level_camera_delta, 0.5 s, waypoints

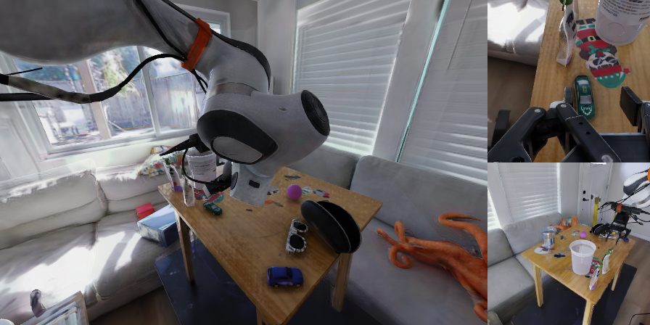R -78 261 450, -51 65 56, 71 -4 70, 52. Camera 357, -1 38 92, 100 3 0

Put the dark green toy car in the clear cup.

R503519504500497507499
